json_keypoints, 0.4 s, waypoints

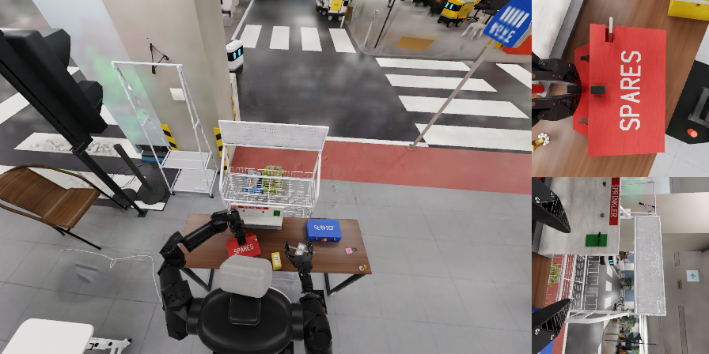R 413 -216 248, 98 19 2, 19 -98 2, 98. L 450 115 111, 1 0 -100, -36 93 0, 12. Camera -45 -56 1357, 62 2 -79, 5 -100 1
{"right": {"points": [295.0, -239.0, 246.5, 401.8, -158.6, 247.5, 423.9, -274.3, 249.3]}, "left": {"points": [448.5, 114.8, 230.9, 443.7, 130.1, 110.9, 455.4, 100.1, 110.9]}}

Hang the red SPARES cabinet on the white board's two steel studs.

{"left": {"points": [417.8, 102.8, 275.0, 414.4, 116.2, 154.9, 425.0, 88.9, 155.2]}}
